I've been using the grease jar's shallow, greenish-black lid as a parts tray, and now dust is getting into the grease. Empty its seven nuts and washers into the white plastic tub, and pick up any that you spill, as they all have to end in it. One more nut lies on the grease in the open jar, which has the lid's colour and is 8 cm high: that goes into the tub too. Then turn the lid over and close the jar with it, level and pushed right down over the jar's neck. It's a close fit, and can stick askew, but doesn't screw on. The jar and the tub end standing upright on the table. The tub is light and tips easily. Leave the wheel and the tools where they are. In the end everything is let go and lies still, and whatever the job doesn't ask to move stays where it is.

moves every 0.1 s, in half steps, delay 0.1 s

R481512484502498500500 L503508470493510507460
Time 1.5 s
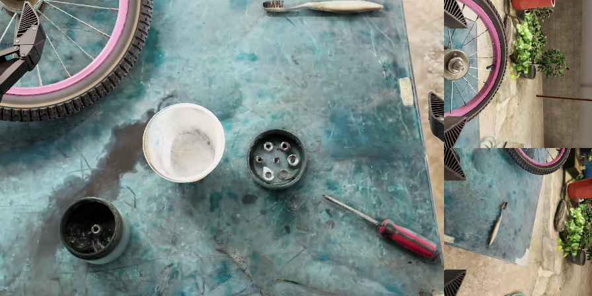C573 R559655323464558573590502543108e576643199 L418655351501527596600499499109e426651206

R461524470504498502500 L508516442486518515460
R463528468 L503514448489514513460
R465528468500498502500e501472446 L507514446487516511460e438480460
R459530468502496502500e510462439 L508518435485520515460e428472453
R465532466 L501514446488516515460
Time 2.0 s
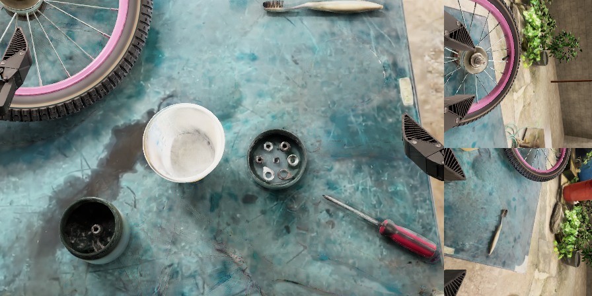C573 R551659317462554575590501544108e573639189 L420659339511537592599508485056e416648199

R465536468500498502500 L507518444487516513468
R459536468504498502500e513460451 L508520435484520517482
R467534471e530462465 L507514450489516513492
R469538469498494500500 L507516450487516513500
R461538472502494502500 L510522437482522516500
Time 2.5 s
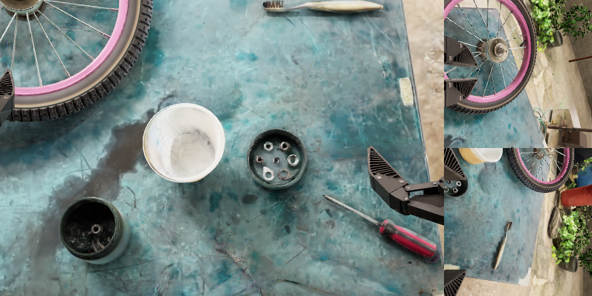C573 R543666311460552576589501546108e575630178 L421663325519549585593517469018e403641190

R470534477 L504514456489514513500
R472534479500498502500e537474494 L504516456489516513500
R466536481504498500500e549470497 L510520443482522516500
R459550470500494502500 L508524435480524520500
R459548472502494504500 L510522439482526520500
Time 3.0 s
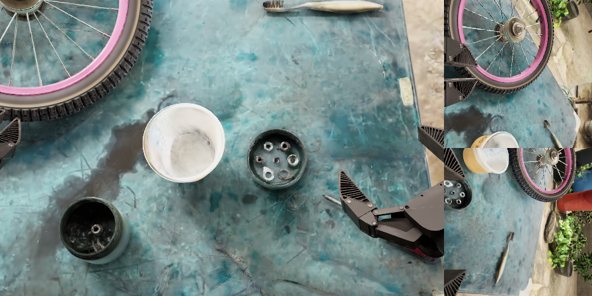C573 R535674306457549576587501549108e580625175 L423668312526564573583524450018e392631186

R464544478e525492509 L512526441480526520500
R466544481502496502500e531496515 L512524443480526520500
R466542483504494502500 L511522449480526520500
R469542485504496502500 L511520453482526520500
R471538489504496502500e512510519 L512520459482526520500
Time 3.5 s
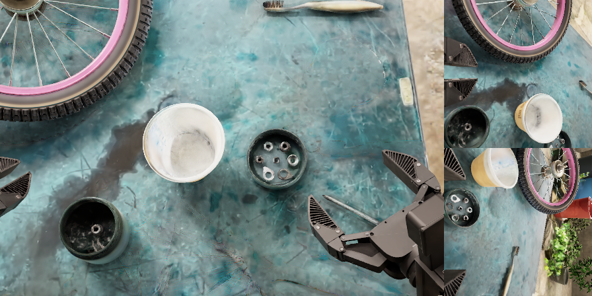C573 R526684302453545576586501552108e584624176 L426674297527580553564526428018e379618189

R475534491502496502500e518510524 L512520461480528520500
R477532492502494502500 L511518467482528520500
R477530494504496502500 L509518471484526521500
R480530496504496502500 L512520475482526518500
R482526496504496502500e504514520 L512518481482526518500
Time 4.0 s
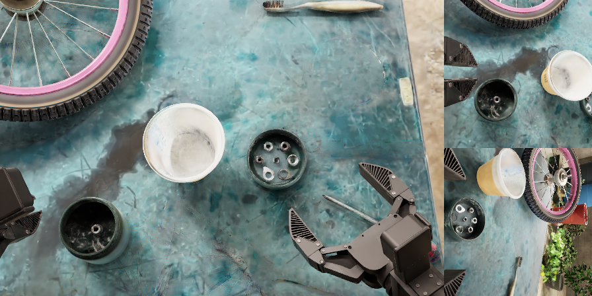C573 R520692300450541576584501555108e584627180 L429680287522592532541521411018e372609201

R490516499e512506517 L505510492491514513500
R490516497502498502500 L507510495491514511500
R488514499504498502500 L509514491487518513500
R490516497 L507512495489516511500
R492510499502498502500 L504510498489514511500
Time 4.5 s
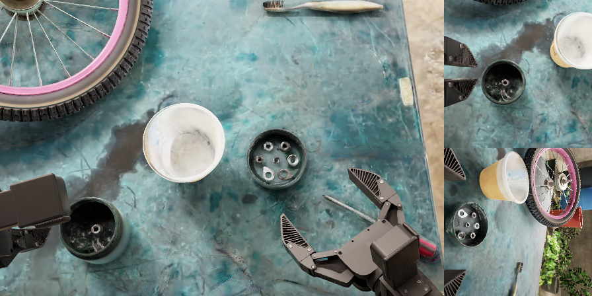C573 R518696300448538576583500556108e585629183 L431684283514597517523514404018e372609213

R492510499504496502500e509506515 L504510500489516513500
R492512499e510506517 L506510501489516513500
R494510499 L504506500493510509500
R494506499502498502500 L504506504491514511500
R494508499504498502500 L502510502485520515500
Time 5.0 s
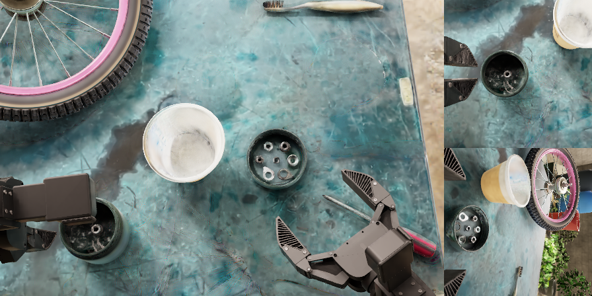C573 R516698300446536576582500558108e585631185 L432686282506600506510506401018e374609223

R496510500 L502508504491516511500
R496506500 L499502506497506506500
hold
hold
hold
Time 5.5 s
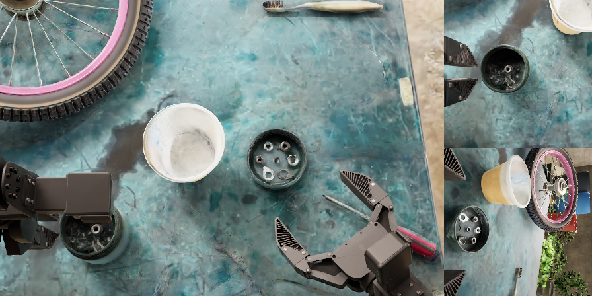C573 R516699300446535576581500558108e584632187 L432687283500600500501500400018e377609230

hold
R490514517 L524504504
R481528534 L550510507504500500500
R476532542 L552524505
R476530540 L540536502502502500500
R478528536e490526545 L522544502
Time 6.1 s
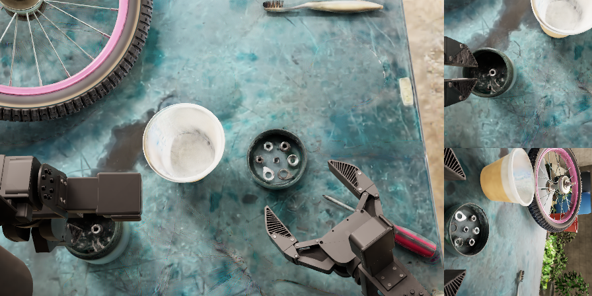C573 R512704306445535576581500558108e581637192 L440690284500600503501503400018e381613235

R481524532e496522544 L512546497502500498500
R488512521 L502530496e508524483
R490510517 L503526494
R492516517 L502528498
R492512515 L502524498
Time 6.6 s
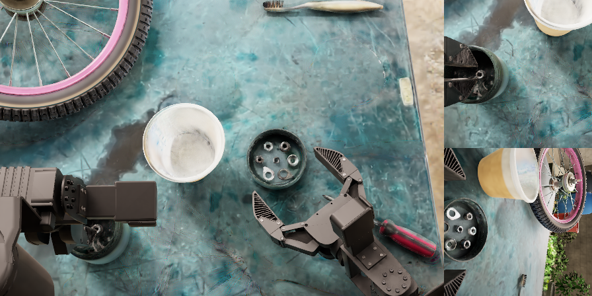C573 R508709312445535576581500558108e579641199 L442699285500600505502505400018e384619234

R493510513e504506524 L502520498
R491508511e508506525 L502518498
R493508509 L502516496
R495506508 L502514498
R497508508 L502514498
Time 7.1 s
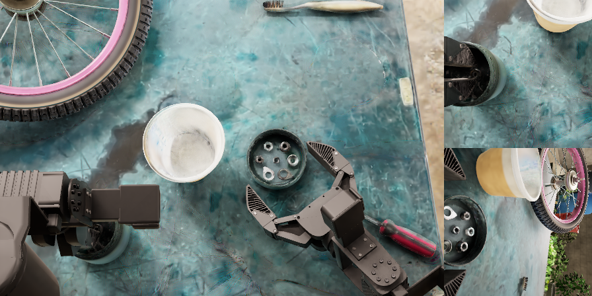C573 R506712314445534576581500558108e578643204 L442703285500600504502504400018e385621233

R495508510 L502514498
R495506510 L502514498e507514489
R497502506e507502515 L500508498e505512490
Re509500511 L501506494
L501506494
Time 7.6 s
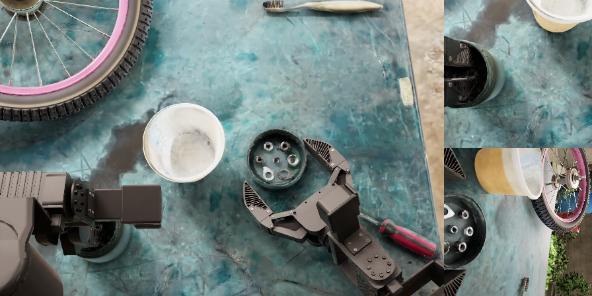C573 R505713316445534576581500558108e577644206 L442705286500600505502505400018e386622232

L499506494
L499506494
L501506494
L501506494
L499506494
L499506494
L501506494
L501506494
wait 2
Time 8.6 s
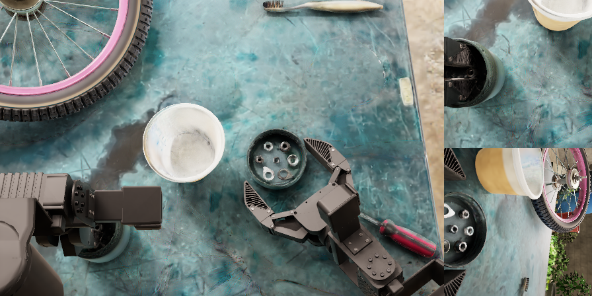C573 R505713316445534576581500558108e578644206 L442706285500600504502504400017e386623231

hold
R498500500500498500494 L500500498500500500494
R498500500500498500494 L500500498500500500494
R500500500500500500488 L500498500502500500491
R500500498500500500488 L500498500502500500495
R498500498500500500488 L500498500500500500495
R498500500500500500488 L500498502500500500495
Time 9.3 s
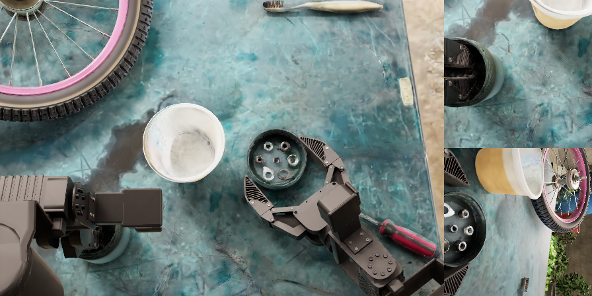C573 R505713316445534576581500559096e578644207 L443706285500600505502505400015e386623231

R500500500500500500488e509498509 L500498502500500500504
R500500500500500500488e511498509
R500490500500498500494 L500480502
R500482500500500500494 L500460502
R502472502502500500494 L507442511
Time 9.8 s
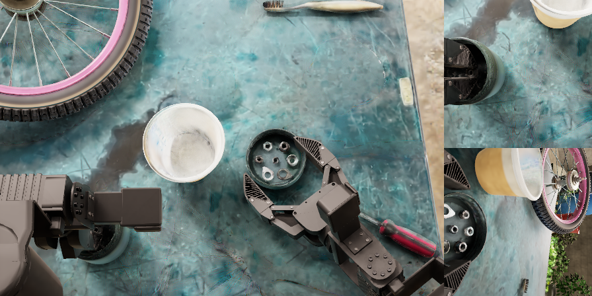C573 R505712316445535576581500559091e580643207 L442703284500600504502504400015e386622232

R502468502500502500504 L514432517
R504476502 L514452517
R502470500500500504500 L529462531e521498534
R502462500497502506500 L546458541e537498558
R500456502493502507500 L555462556
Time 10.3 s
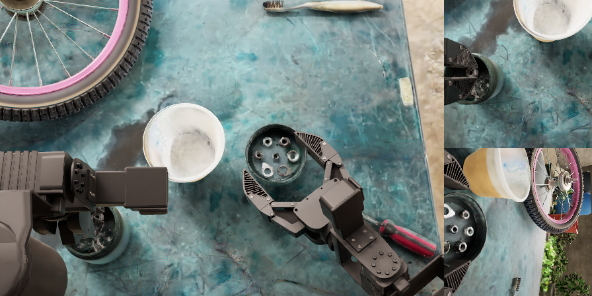C573 R505705316445534576581502559091e583641205 L447691288500600503502503400015e387619239

R500456502491502509500 L551474557
R502468502495502506500 L531486537
R498470502495502508500 L531492535500500502500
R498468500491504511500 L540494540496500502500
R498462502491504511500 L548494547
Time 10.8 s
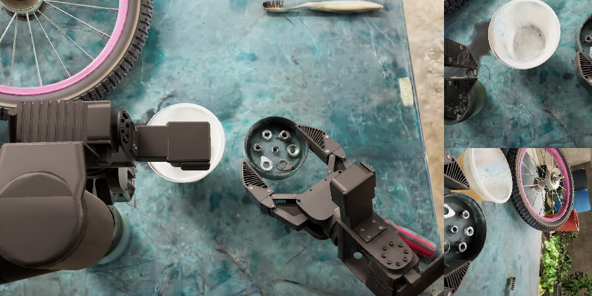C573 R504697316444535574582512556091e586639203 L458687298500600503501503400015e397618252

R496464502491504511500 L544494546e544484546
R496466502491502511500e499498490 L540498540498498500500e540482542
R496470502491502511500 L532496541
R498480502495504508500 L518498526
R496484502495502506500 L518498520
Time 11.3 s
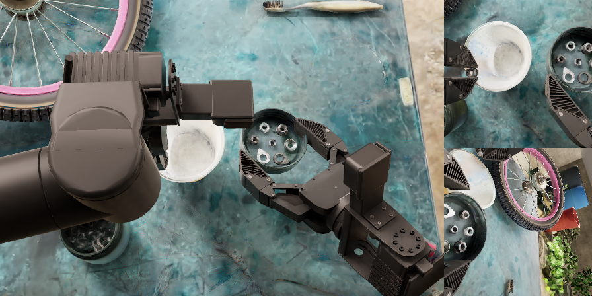C573 R503689316442536573581524553091e586638201 L468686307500600501502501400015e408616261

R494486499493502507500 L520500522500500500500
R496482502495502508500 L518500520
R496486500495502508500 L512500519e515486515
R496488502493502505500 L513500515e513486515
R496490502493502505500 L510498517
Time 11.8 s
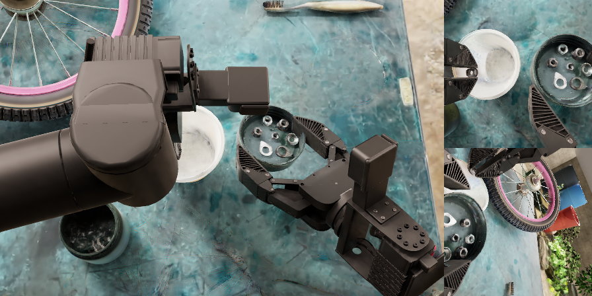C573 R502686316441536572580532550091e586638200 L473687311500600500502500400015e413615264

R496488502497502506500 L509500513
R496490502 L509500511
R494492499 L509500511
R494492501 L511500513
R496494500 L507500509
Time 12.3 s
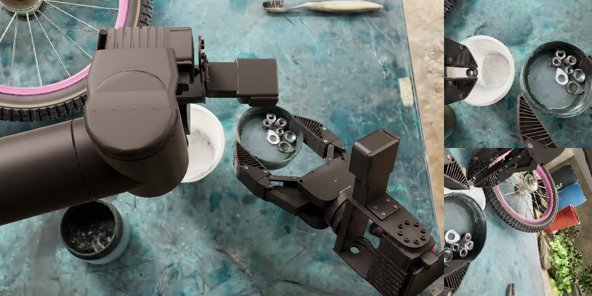C573 R501684316441536572580535549091e585638200 L475687313500600500502500400015e415614266

R496494500 L504500504
R496498500 L500500504
hold
hold
hold
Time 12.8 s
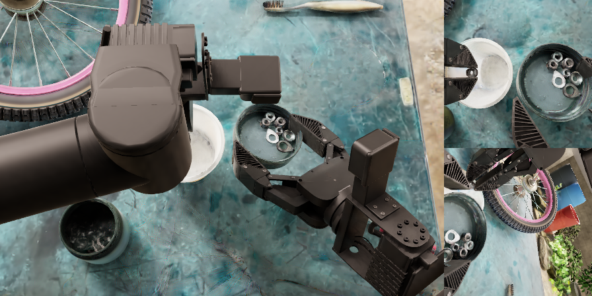C573 R501684316441536572580535549091e585638200 L475688314500600501502501400015e416615266

hold
hold
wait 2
L500530500
L500558500
L501552492
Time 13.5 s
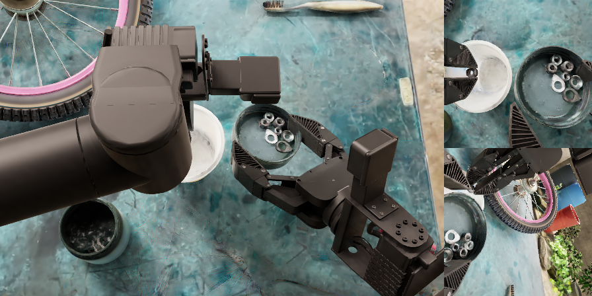C573 R501684316440536572580535549091e585638200 L475691315500600502502502400015e417616265

L501544494
L502542498
L501542494
L502528496
L500522498
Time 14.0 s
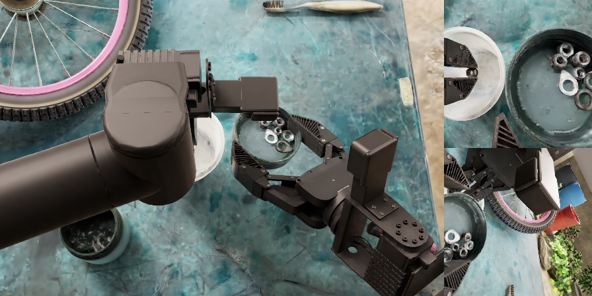C573 R501684316440536572580535549091e585638200 L475702314500600501502501400015e419622262

L500520500
L500520498
L500516498
L500516498
L500516498
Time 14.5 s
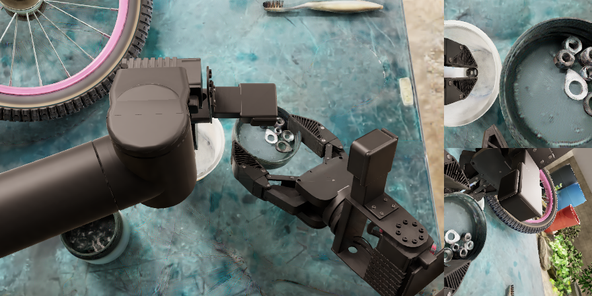C573 R501684316440536572580535549091e585638200 L475707314500600501502501400015e420624260

L502514498
L502510498
L500504500
hold
hold
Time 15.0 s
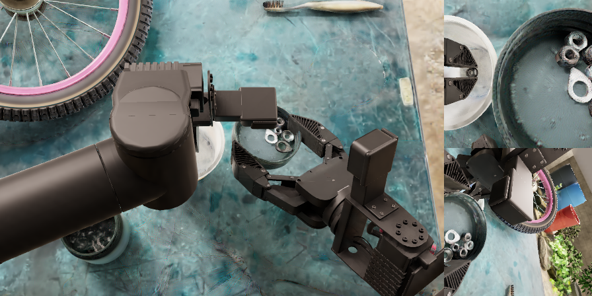C573 R501684316440536572580535549091e585638200 L475709314500600501502501400015e421625260

hold
L500478498498500500518
L498454498498500500518
L496426504502502500514
L494414503502502500505
L488402503501494492500
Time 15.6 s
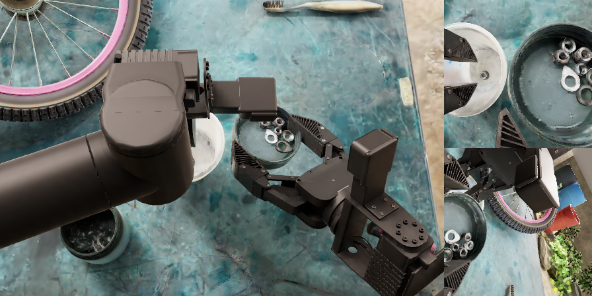C573 R501684316440536572580535549091e585638200 L475699313500600499502499400031e417621262

L480394500500486482500
L466394495498482478500
L461400488498484478500
L475440493499490488500
L494478501
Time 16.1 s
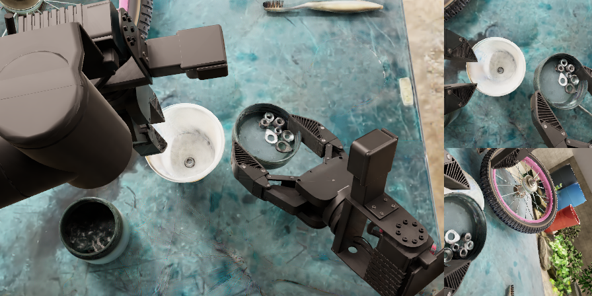C573 R501684316440536572580535549091e585638200 L468676311515599497513495401032e404613260

L502496498
hold
hold
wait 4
R470496499491502507500 L488490495499496494540
R440494498485506515500 L475482489497492488540
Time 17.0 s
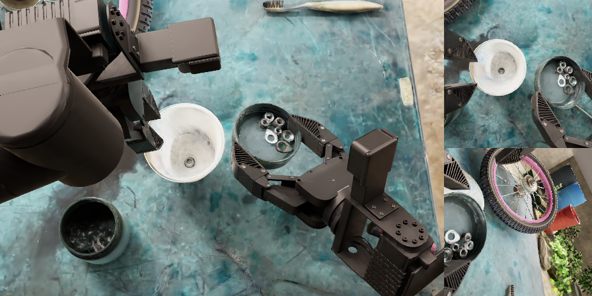C573 R500684316441537571580536548091e584639200 L467674311517599497514495401036e402613259

R430486501486504519500 L471480491499490488540
R430488499484504521500 L471478487497488486540
R430490501480506520500 L467474485498488484538
R440490498484506517500 L471480491499490488527e465492470
R442488500482506518500e476516524 L469478489497488486514e463492466
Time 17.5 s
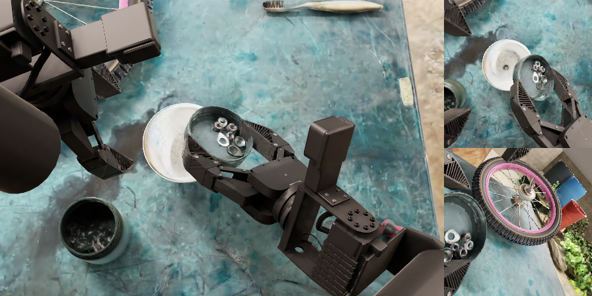C573 R484682316438538569575555537091e572645202 L460668308528596497523491403100e393614251

R432494497476508524500e473516530 L457466490498486484500
R434490500478506524500 L451466489498484482500
R438492498476506524500 L455470488498484482500
R458494500474508524500 L455472490498484482500
R472494503474510524500e488506519 L455472490496484480500
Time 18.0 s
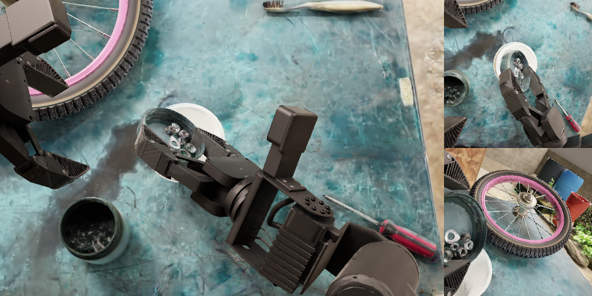C573 R468681314435540564563576517091e563648206 L449660305543590500533484407109e384614240

R491496505474512522500e508504523 L474488499496482480500
R496498502474508520500 L491504511498482482500e499518474
R500498502474508522500 L517520514496484481500e514530485
R505498507474510522500 L526526517496484481500
R507500507472512519500e513502515 L537530512496484480500
